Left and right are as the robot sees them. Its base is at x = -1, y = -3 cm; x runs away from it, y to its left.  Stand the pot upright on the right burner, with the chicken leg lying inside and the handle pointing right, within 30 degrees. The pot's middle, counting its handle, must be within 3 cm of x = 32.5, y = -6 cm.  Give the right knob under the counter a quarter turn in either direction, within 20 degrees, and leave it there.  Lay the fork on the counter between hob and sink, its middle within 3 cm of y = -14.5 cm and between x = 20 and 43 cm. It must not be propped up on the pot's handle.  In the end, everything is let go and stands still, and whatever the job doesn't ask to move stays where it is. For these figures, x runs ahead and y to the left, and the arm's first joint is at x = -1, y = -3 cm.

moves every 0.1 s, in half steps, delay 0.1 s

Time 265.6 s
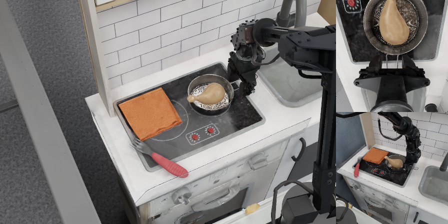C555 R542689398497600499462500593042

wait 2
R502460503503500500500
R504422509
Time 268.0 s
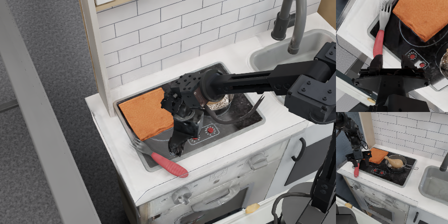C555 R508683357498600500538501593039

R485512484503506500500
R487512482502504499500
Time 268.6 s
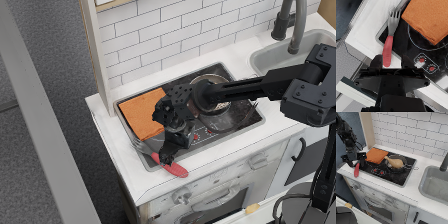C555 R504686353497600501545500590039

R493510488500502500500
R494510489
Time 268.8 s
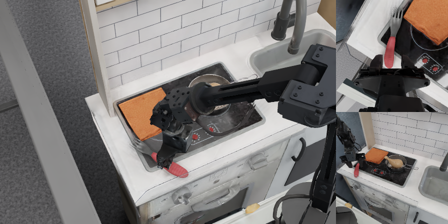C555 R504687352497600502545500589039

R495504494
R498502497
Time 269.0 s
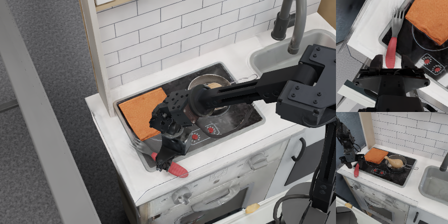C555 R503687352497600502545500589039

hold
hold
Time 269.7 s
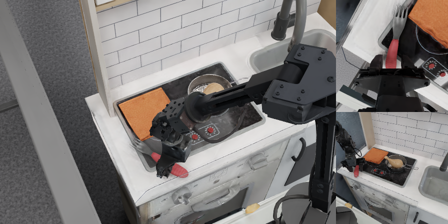C555 R503693352496600502545500589039

R500514497499500498462
R502506496499500498462
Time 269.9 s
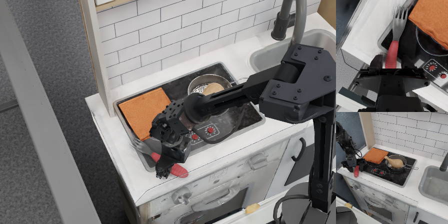C555 R503693352496600503545499589025

R502506496499500498476
R502506496498500497479
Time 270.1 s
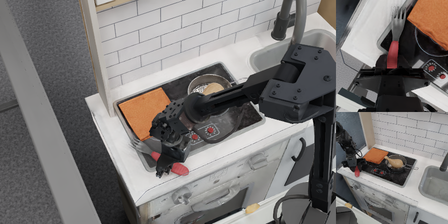C555 R503693352496600503545499589022

R501506494498500497479
R502506493498500497479
R500474500500500500490
R498444507501502502490
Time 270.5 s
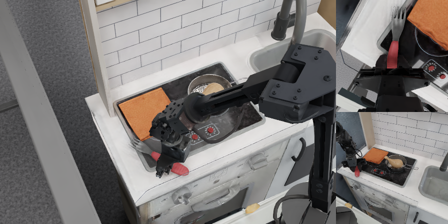C555 R504693352497600502545500589022

R494452509
R491468512505502506490
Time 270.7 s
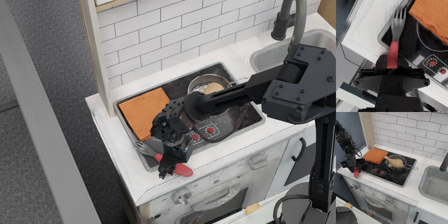C555 R504691351500600500545500589022

R494482509
R495484506
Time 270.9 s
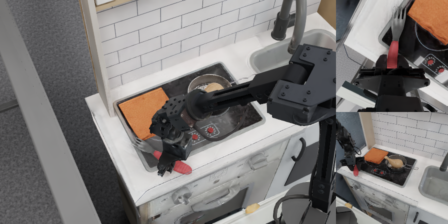C555 R504690351500600500546500589022

R494484509
R496484508
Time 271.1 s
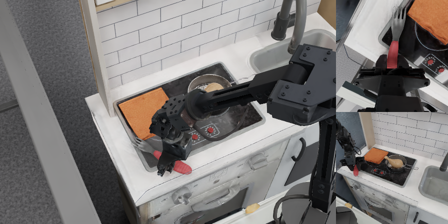C555 R504690351499600501546500589022

R496488505
R498494504
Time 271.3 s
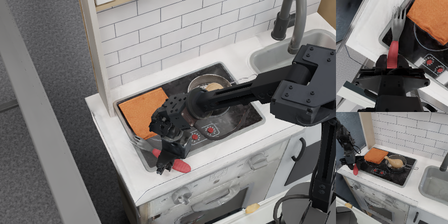C555 R504689351498600501546500589022

hold
hold
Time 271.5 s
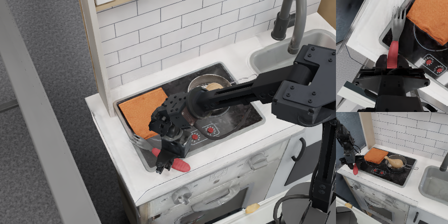C555 R503688352498600502546500589022

hold
R519464506499506498490
R536428511498512497490
R547438529502522503490
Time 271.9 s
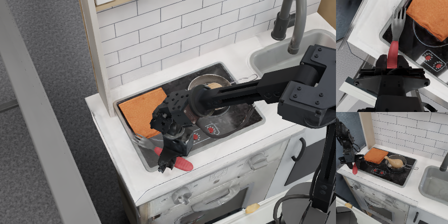C555 R507682351501600499548500588022

R555470543503528508490
R549490538502526506490
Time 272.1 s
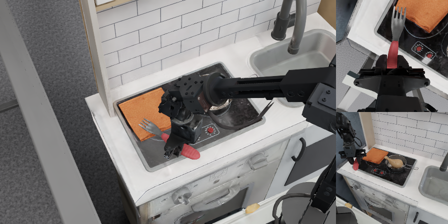C555 R511678356497600502556500583022

R557498535501528502490
R562500536501528502490
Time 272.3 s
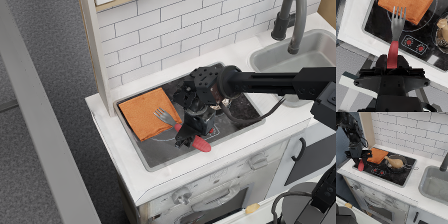C555 R516677359497600502563500578022

R559502535500526500490
R561502537500526500490
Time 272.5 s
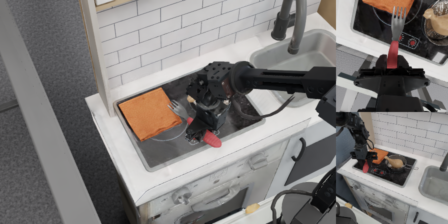C555 R521677362498600502570500571022

R565502536500528500490
R561504534500528500490
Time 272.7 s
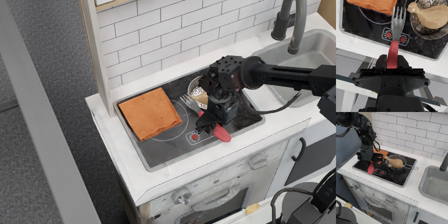C555 R527677366498600502576500565022

R563504537500528500490
R565504539498528501490
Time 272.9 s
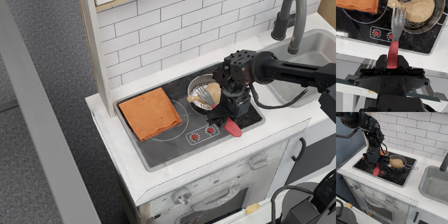C555 R532677369498600503581500558022

R559504535497526500490
R562506536497528500490
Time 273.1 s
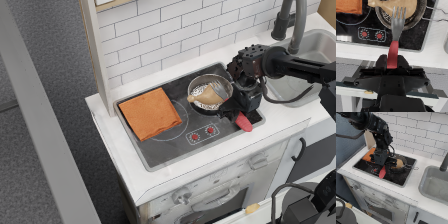C555 R538677373498600503586500550022

R568504537497530500490
R563508530496528498490
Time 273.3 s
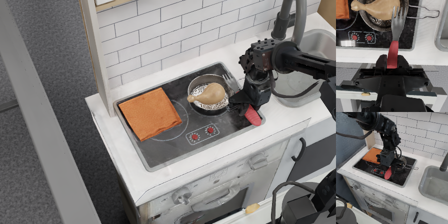C555 R544676377498600504591500542022

R564508532497526500490
R565508533497526500490
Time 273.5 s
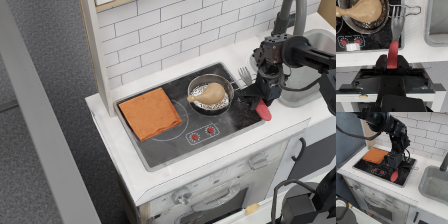C555 R549677380498600504594500535022

R565510533497526500490
R548536521497514500490
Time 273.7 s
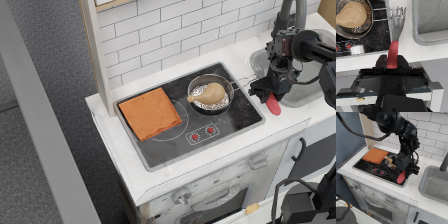C555 R555676383499600505597500526022

R531554512
R521554504
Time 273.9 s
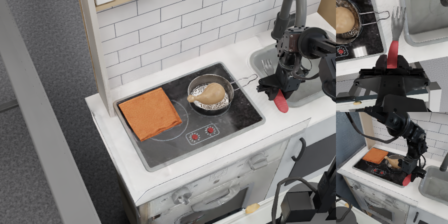C555 R558680386499600506597500524022

R510548497496496501490
R504544495496492501490
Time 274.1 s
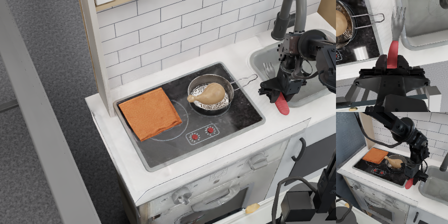C555 R559684386499600505597500526022

R500540493496494501490
R501534494496494501490
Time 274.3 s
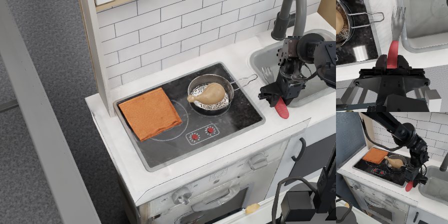C555 R559687386499600505596500527022

R500528493496496501490
R500526493497496500490
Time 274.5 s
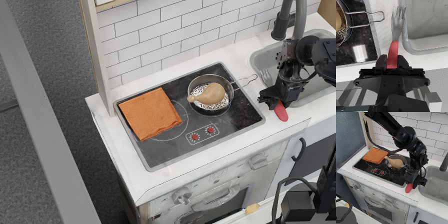C555 R559689386499600505596500529022

R501518494
R501520494
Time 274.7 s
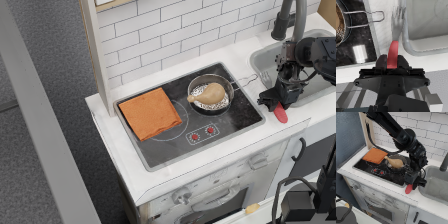C555 R559690386499600505596500529022

R499522496
R500524493
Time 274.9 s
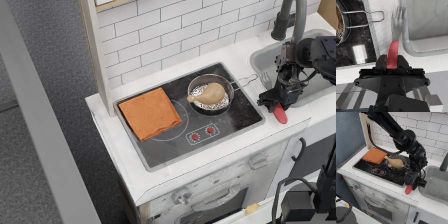C555 R559691386499600505596500529022

R500518493496498501514
R501512494496498501511
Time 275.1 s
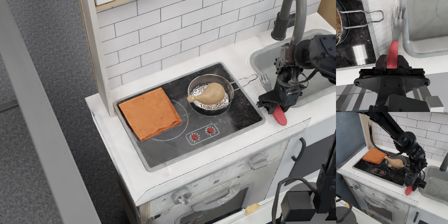C555 R559692386499600505595500530024

R499510496497498500509
R499510496
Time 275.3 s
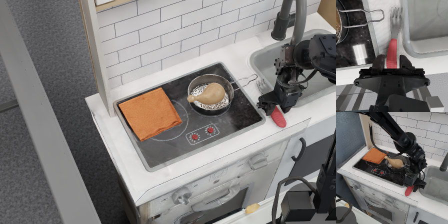C555 R559692386499600504595500530032

R500510497
R501510494
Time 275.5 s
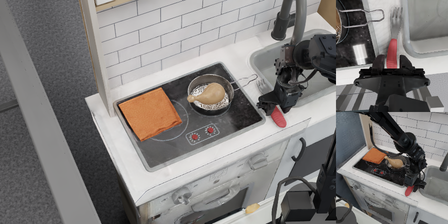C555 R559693386499600504595500530032

R502506496
R500504497
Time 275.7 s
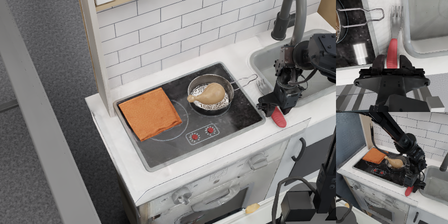C555 R559693386499600503595500530032

hold
hold
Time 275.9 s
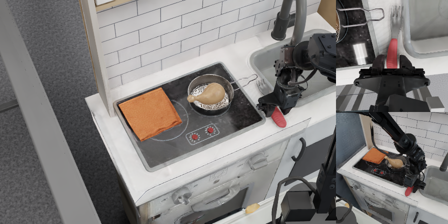C555 R559693385499600503595500530032

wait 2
R502458496
R501416492502498499500
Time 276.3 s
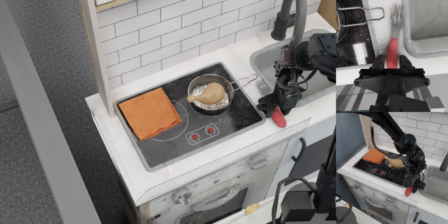C555 R559693384499600500595501530032

R494430472512494499510
R485460451518492501510
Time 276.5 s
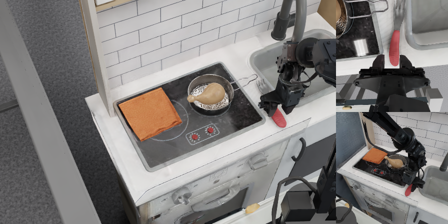C555 R559685382499600503595500531036

R482480436517492502506
R480484437516490501511
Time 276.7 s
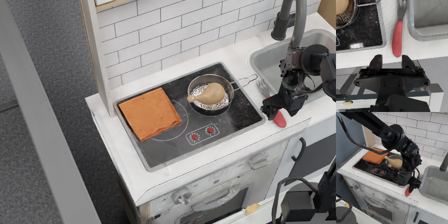C555 R558684375499600506594499533042

R481488434516488501510
R482492433514488499506
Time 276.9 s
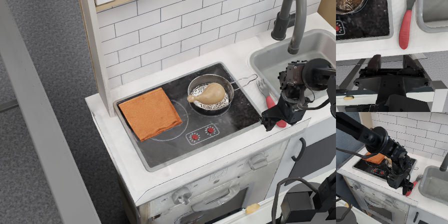C555 R557684368498599510593498537051

R487492457512492499500
R490514467510494500505
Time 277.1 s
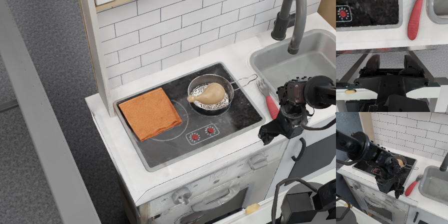C555 R555684362498599513592497540052

R491540464508494501505
R491548459503494500500
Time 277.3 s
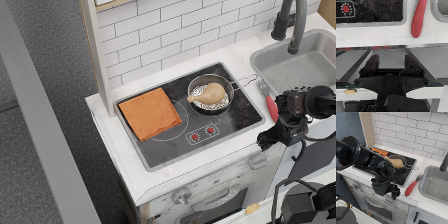C555 R554687359497598518591495541055

R496556478511496502500
R499568496518498504500
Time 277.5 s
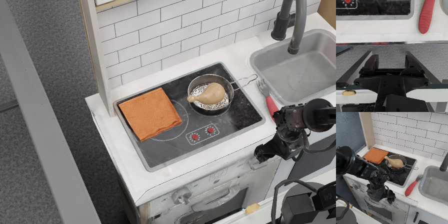C555 R554692358496597525590493542056

R502572493515500504500
R502566499508500504500
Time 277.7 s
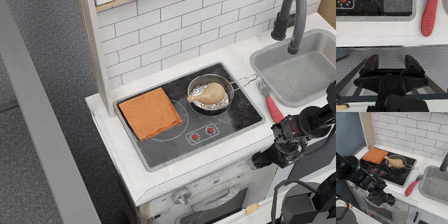C555 R554698359495594534590490542056

R498556504504500505500
R499544508504502505500
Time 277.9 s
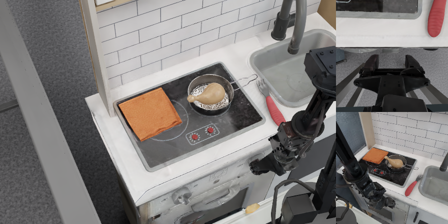C555 R553704360492593536590491543056

R500536507502502503500
R500524507
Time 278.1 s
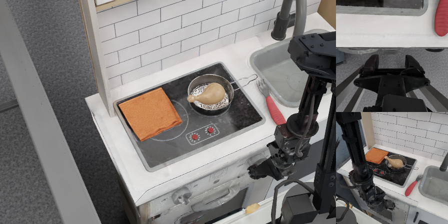C555 R553707360491592537590491543056

R498518511499502506500
R496514515500502507500
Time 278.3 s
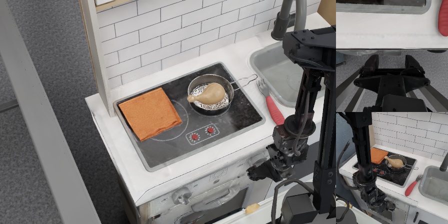C555 R552709360490593536589493544056

R498512517
R496510515501502504500
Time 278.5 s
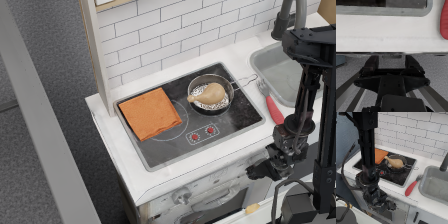C555 R552710362489592537590494544056

R496510515499502506500
R496510515499502506500
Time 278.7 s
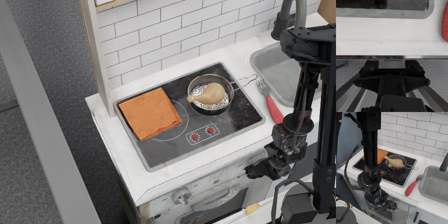C555 R552711363487592537590495544056

R498508511
R499504508
